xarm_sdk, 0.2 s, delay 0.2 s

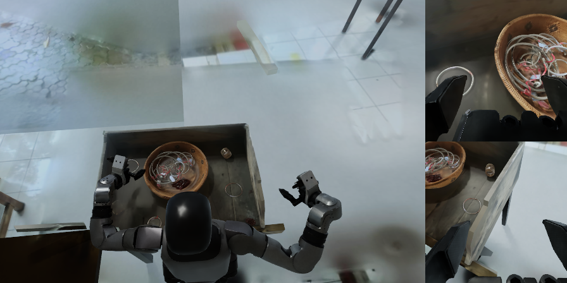R 171 -343 237, 70 40 -60, 48 -88 -3, 81. L 323 254 117, 71 -41 -57, -41 -90 14, 80. Camera -174 -37 1068, 54 -4 -84, -5 -100 1
right.set_servo_cartesian([171.3, -343.3, 237.2, -177.5, -53.1, 26.6])
right.set_gripper_position(850)
left.set_servo_cartesian([322.9, 254.0, 116.9, 166.7, -54.0, -13.6])
left.set_gripper_position(836)

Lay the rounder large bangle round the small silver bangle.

right.set_servo_cartesian([171.3, -343.2, 237.3, -177.6, -53.1, 26.6])
left.set_servo_cartesian([384.2, 293.7, 75.4, 169.1, -43.6, 4.2])
left.set_gripper_position(849)
